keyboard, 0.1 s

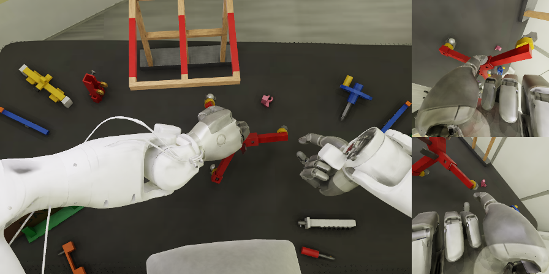R 212 880 273, -68 45 58, 2 -78 63, 23, tips -48 -75 196, -45 -103 196, -28 -73 100, -8 -77 94, 10 -85 84. L 47 860 309, 12 81 57, 80 -42 42, 19, tips -47 79 192, -46 107 191, -28 77 99, -7 79 94, 11 85 83. Camera 1015, 0 95 32, 100 0 0

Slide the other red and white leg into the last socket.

R> a1 f1 s3 l1 z3 L> a8 f4 s4 k5 q4 l2 x19
